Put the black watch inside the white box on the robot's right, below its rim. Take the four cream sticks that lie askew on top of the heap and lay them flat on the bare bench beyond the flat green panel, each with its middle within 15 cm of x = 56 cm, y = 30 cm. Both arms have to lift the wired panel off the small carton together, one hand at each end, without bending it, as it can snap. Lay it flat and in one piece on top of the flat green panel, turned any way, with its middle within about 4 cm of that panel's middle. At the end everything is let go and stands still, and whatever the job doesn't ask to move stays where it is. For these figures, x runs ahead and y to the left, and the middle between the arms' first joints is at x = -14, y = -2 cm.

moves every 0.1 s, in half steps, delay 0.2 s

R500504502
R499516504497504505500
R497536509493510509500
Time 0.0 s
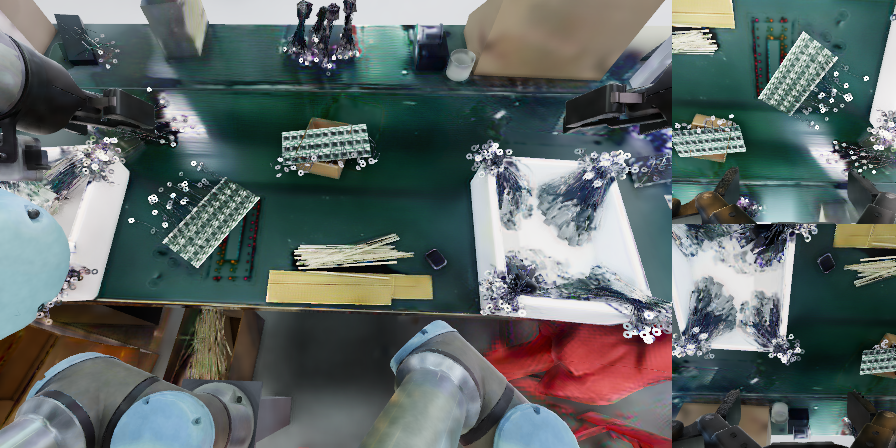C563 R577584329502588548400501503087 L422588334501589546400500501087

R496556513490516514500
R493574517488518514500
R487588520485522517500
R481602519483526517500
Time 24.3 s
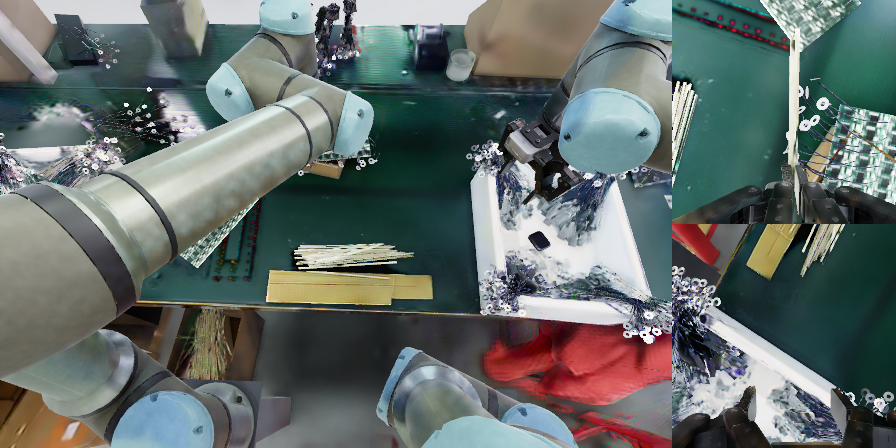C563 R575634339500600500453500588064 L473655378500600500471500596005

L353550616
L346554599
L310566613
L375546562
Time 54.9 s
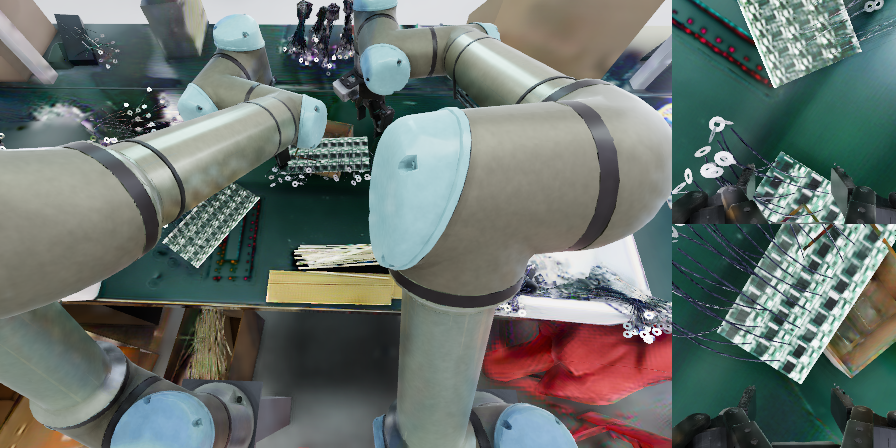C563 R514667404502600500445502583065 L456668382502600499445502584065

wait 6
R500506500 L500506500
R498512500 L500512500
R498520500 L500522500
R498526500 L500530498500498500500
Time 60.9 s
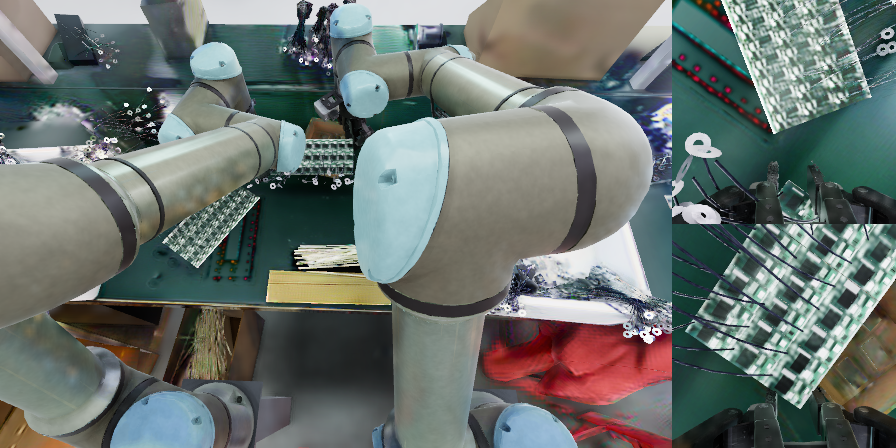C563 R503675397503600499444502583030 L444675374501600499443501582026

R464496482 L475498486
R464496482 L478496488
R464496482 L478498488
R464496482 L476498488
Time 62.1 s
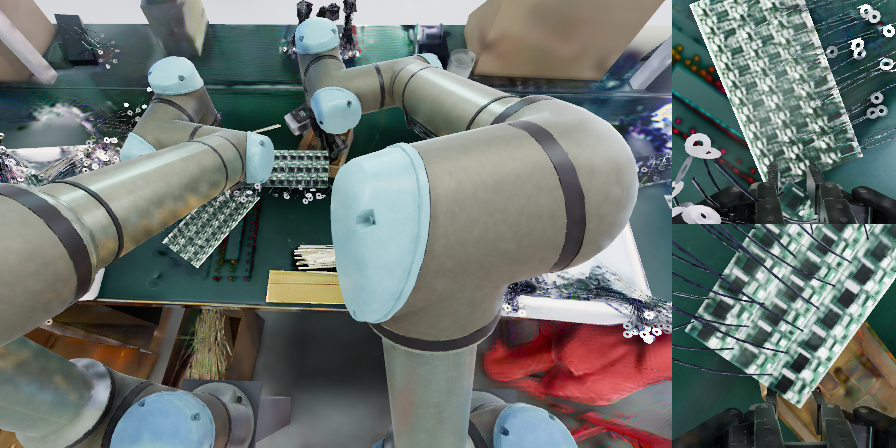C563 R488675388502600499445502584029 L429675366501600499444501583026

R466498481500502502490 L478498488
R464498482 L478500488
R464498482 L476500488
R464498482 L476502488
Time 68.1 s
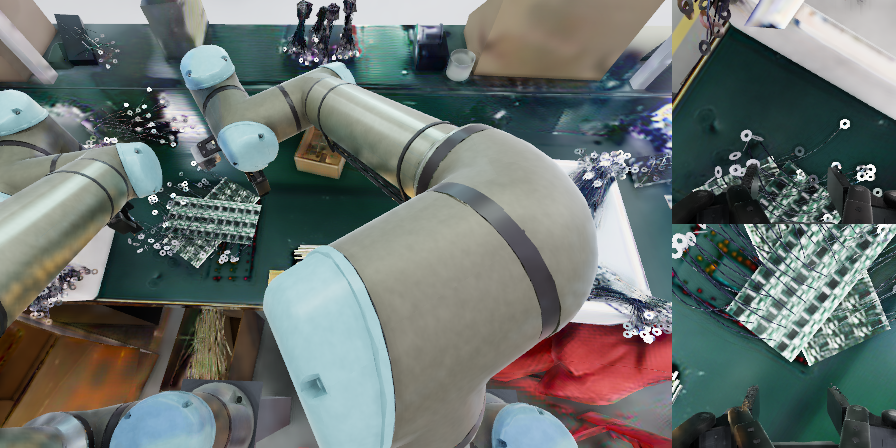C563 R448666362501600500448500585059 L381665339500600500447500585060

R500490502 L498494502
R500494502
R500496502
R500496502
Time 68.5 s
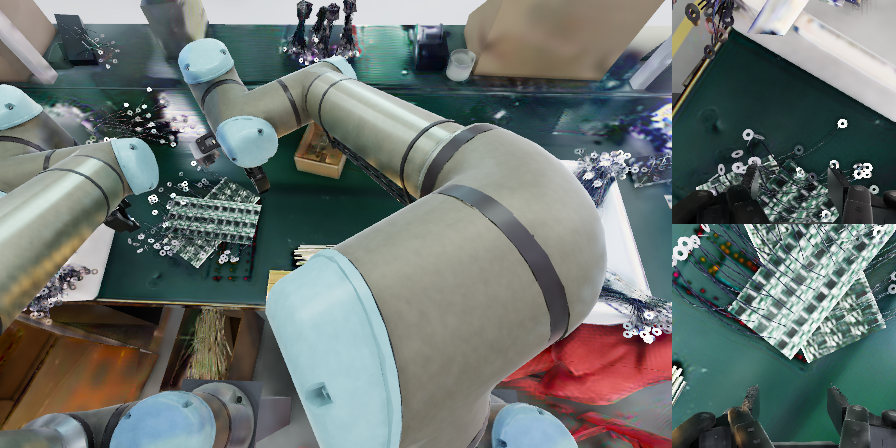C563 R448664362501600500448500585059 L381663339500600500447500585060

hold
hold
hold
hold
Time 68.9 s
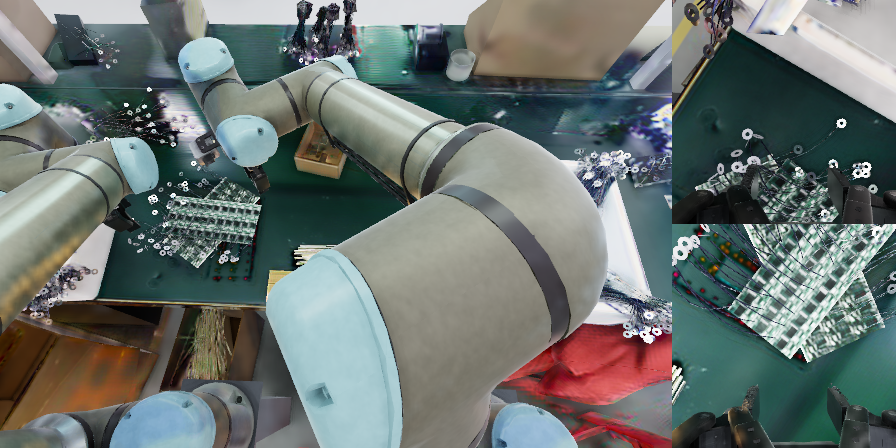C563 R448664363500600500448500585059 L381663339500600500447500585060

hold
hold
hold
hold
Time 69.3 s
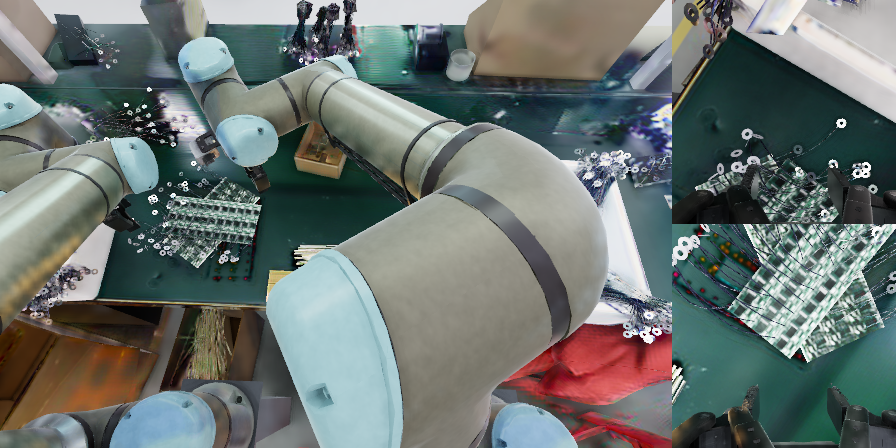C563 R448664363500600500448500585059 L381663339500600500447500585060

hold
hold
hold
hold
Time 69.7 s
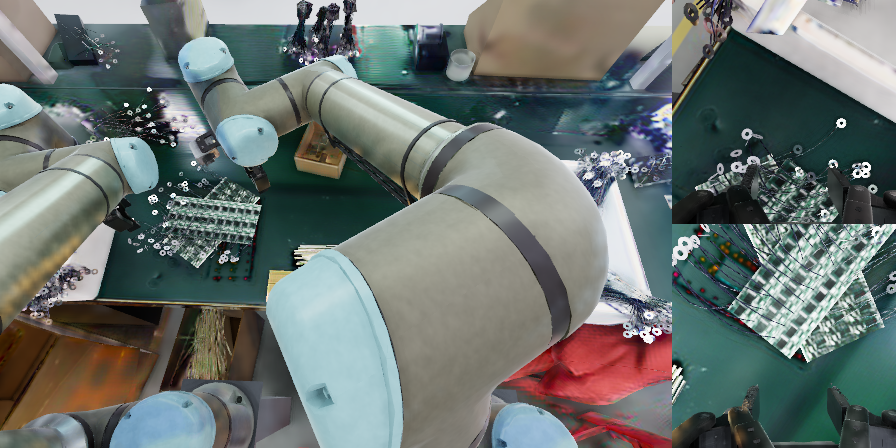C563 R448664363500600500448500585059 L381663339500600500447500585060

done
